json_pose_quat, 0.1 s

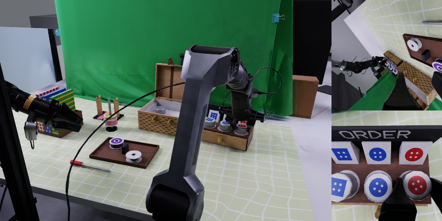R 493 -382 78, 49 -7 -87, -15 -99 0, 43. L 206 75 143, 29 -85 -43, 42 52 -74, 45. Camera -370 -413 490, 87 31 -39, 34 -94 0
{"right": {"position": [0.493, -0.382, 0.078], "rotation": [0.017, 0.964, -0.071, 0.257], "gripper": 0.043}, "left": {"position": [0.206, 0.075, 0.143], "rotation": [0.240, 0.114, 0.839, -0.474], "gripper": 0.045}}

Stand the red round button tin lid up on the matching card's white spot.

{"right": {"position": [0.493, -0.382, 0.077], "rotation": [0.016, 0.964, -0.067, 0.257], "gripper": 0.057}, "left": {"position": [0.217, 0.070, 0.138], "rotation": [0.205, 0.020, 0.858, -0.471], "gripper": 0.046}}
